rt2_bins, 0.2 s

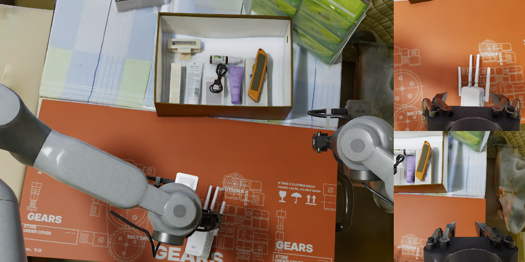R 429 -290 200, 26 2 -97, 8 -100 0, 39. L 244 -20 127, 12 -11 -99, -10 -99 10, 84. Camera 120 -37 1329, 26 3 -97, 11 -99 0

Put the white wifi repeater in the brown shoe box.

0 128 128 128 128 128 128 141 104 123 118 127 133 124 13
